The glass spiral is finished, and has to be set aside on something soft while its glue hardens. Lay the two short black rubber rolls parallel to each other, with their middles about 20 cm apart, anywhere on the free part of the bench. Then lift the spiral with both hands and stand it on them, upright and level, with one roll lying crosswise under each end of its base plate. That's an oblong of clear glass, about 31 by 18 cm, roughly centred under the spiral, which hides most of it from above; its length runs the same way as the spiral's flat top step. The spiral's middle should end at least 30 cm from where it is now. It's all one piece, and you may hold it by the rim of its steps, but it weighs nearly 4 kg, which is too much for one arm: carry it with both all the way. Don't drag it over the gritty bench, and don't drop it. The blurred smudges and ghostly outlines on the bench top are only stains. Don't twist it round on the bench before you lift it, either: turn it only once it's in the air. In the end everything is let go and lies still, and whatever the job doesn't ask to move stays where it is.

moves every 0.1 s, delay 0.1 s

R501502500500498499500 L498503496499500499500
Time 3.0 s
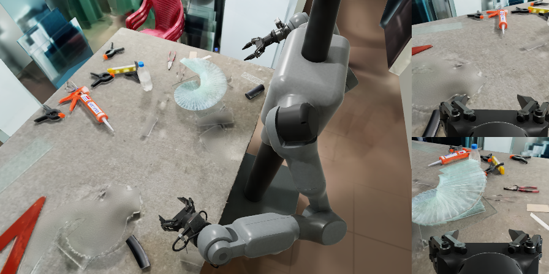C557 R550722528419559497497500600090e654702453 L465723320442560555570503571090e591699299

R502504500501496497500 L495507491
R503504501501495497500e520480517 L495508490498501498500e497488483
R504506500501495497500e525474518 L495508490498501498495e497485480
R508511500501495495500 L495510489498501498495
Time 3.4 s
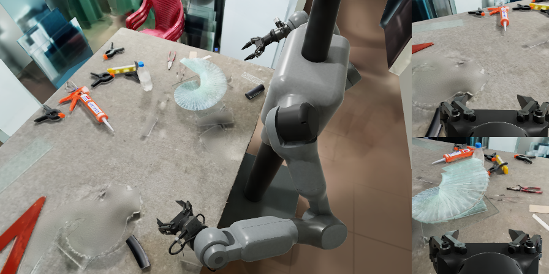C557 R550723528421561494492500600090e657698457 L463725317443562554571503571089e589697296

R507511499501495495500 L495511489
R506509499501494496500e517476518 L494510489498500498500
R506509499501495496500e520471519 L494508490e495488485
R509512499501495495493 L494507490499501499495e495487484
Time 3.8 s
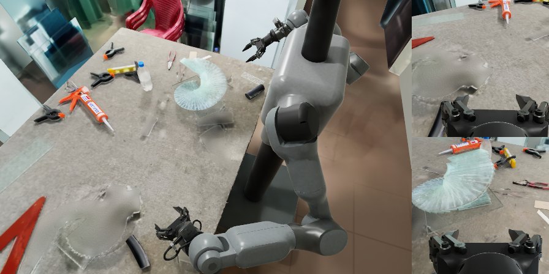C557 R552726528424565490485499599090e663690462 L460728313445564553571504570085e587694291

R508510498501495496493 L497511488498501497495
R507509498501495496495e512477516 L495510488498500497500
R507509498501495496500e514472518 L495509489
R509512498501494495500 L494509489499501499500
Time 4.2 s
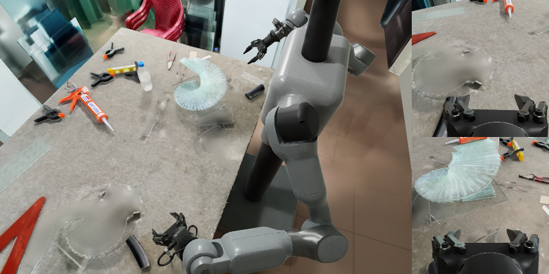C557 R555730527428568486479498598084e668683467 L458731309447567552572504569081e584690286

R508511498501495496500 L494509489498501498500e491491489
R505507499500496497500 L495507491e494490489
R506507498500496497500e507481512 L497508491499500498500
R507508497501495497500e508477513 L496509490498500498500
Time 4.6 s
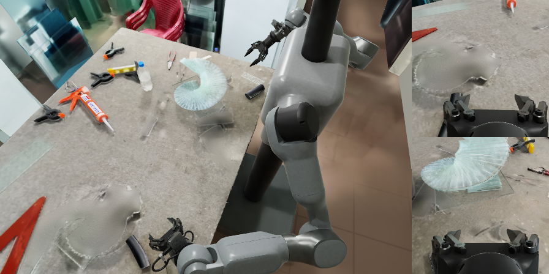C557 R557733527432571482473498596084e670677472 L456734305448569551573504569081e581687283

R510511496501495495500 L495508489498501498500
R509510497501495496500 L494508489498501498500
R508508496501495497500 L494509488
R508509496501496496500e505482510 L494508488499501498500
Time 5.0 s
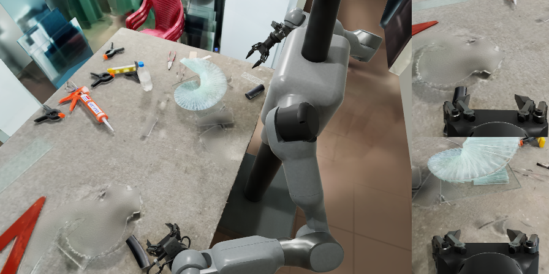C557 R560736525437575479466498594084e672671476 L454737301451572549573504568081e577686280

R506507497501496497500e505480511 L496507491e491492492
R508507496501495497492 L495506490498501498493
R510508496501496496492 L496509489498501497493
R510508495501496496494 L495508488498501498495
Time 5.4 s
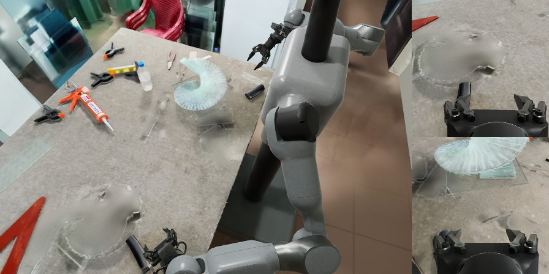C557 R563739524441578477461498592080e673665479 L452739297453574549574503567078e573683278

R509507494501495497500e503484507 L495509488498500498500
R509507494501495497500e503482508 L494508488498500498500
R511509494501495496500 L494508488498501498500
R508507496501496497500 L496506490
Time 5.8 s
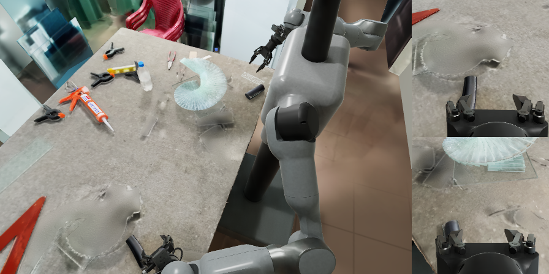C557 R567742522446580475455498589076e674661481 L449743292455576547575503566075e569681275

R509505496501496497500 L496506490498501498500
R511506494502496496500 L495507489498501497500e487489492
R512506494502496496500e503484504 L494507488498501497500e485488491
R511505494502495497500e503482505 L496509486498501497500
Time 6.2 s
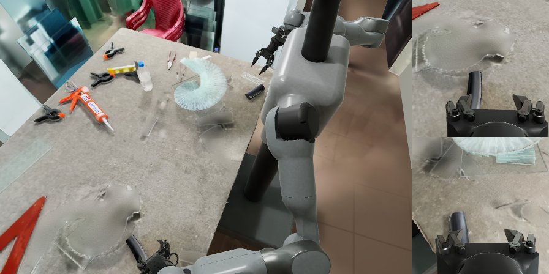C557 R571744520451583474451498587076e675658481 L447745288458579546576503565075e564678273

R513505494502495496500 L496509487498501497500
R511505494502496496500 L495507489498501497500
R508503496501496497500 L496505492
R507503497501497498500 L497505492498500499500
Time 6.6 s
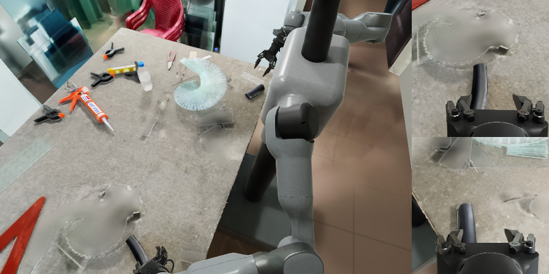C557 R575746518457586473445499584076e676653482 L445748283462581544577502563075e559675271

R508503498501497498500 L498505492498501498500
R509503497501497498500e501488502 L497504493e490490495
R509503498501498498500e501487503 L496503493499500498500
R507502498501498498500 L499505493
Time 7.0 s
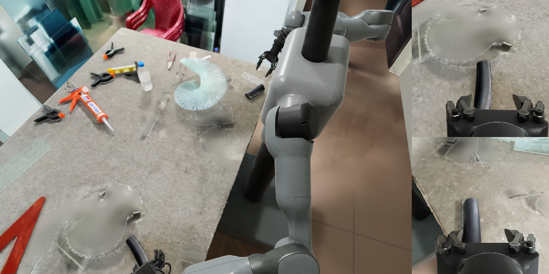C557 R579748517460588473442499582076e676651483 L444749281464583543578502562075e556673270

R506502498501498498500 L499504494499501499500
R505501498502498498500 L499503495
R504501498 L498502495499500499500
R504501499501498499500 L498502496
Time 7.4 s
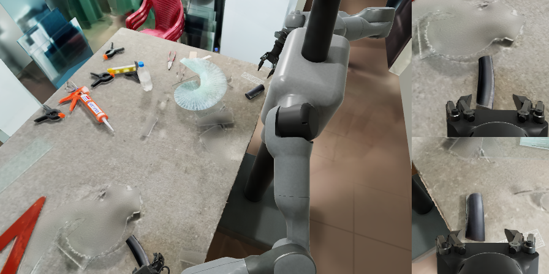C557 R581748516463589474440499580076e677648483 L444750278466584542579501562075e553671269

R505502499 L498502496499501498500
R505501499 L499503496e493493497
R504502499500499499500e499492504 L498502497
R504504500501498498500e499492505 L499504496499500499500
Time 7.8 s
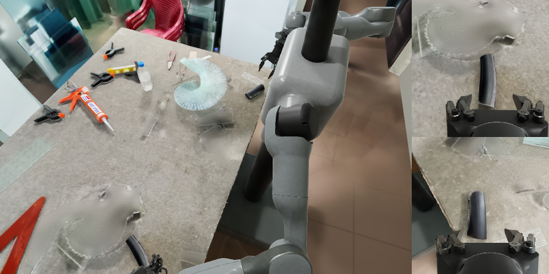C557 R583749516464590474439499579076e677647483 L443751277467585542579501561075e551670269

R504504500501498498500 L499505496
R503504499501498499500 L497503497499500499500
R503504499 L498503497
R503504499501498498500 L497503496499501499500
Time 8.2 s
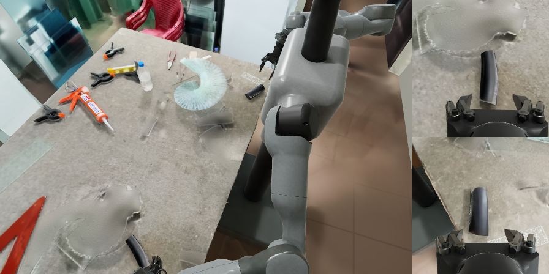C557 R584750516467591474437499578076e677646484 L442753276469586541579500561075e549669268

R503504499 L498503497
R500502498 L499501498
hold
hold
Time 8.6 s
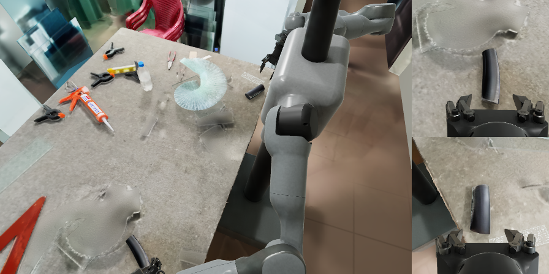C557 R585751516468591474436500577076e676645485 L442753275470586540580500560075e547668268

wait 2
R496504497 L497503504
R493507494 L494506508
R490508491 L492508510
R491506493500501500500 L493506508
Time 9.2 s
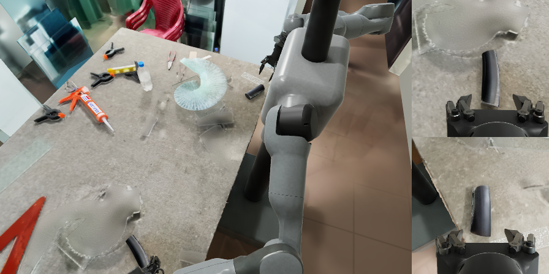C557 R584754514469592475436500577076e676646485 L440755277470586540580500560075e546669269

R491506493 L494506508
R491508492 L493507508
R490509491 L493508509
R490509492 L493509509499501500500
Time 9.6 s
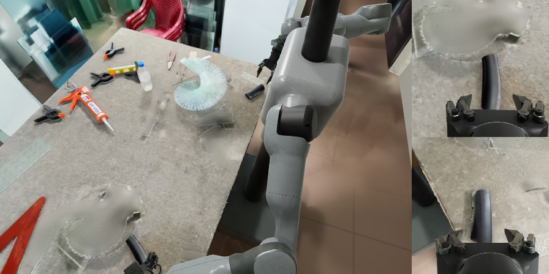C557 R581757511469592475437500578076e675647487 L437758281470586540580500560075e543670270

R489508492 L493509509
R489508492500501501500 L493509509
R492506494 L495507506
R494507495 L497508505
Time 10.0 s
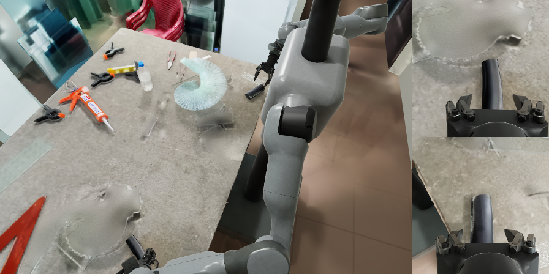C557 R577760508468592475438500578076e674649489 L434761284470587540581501559075e540672271

R494509497 L497510505
R494509497 L497510505
R495508497 L497509504
R496508498 L496508504
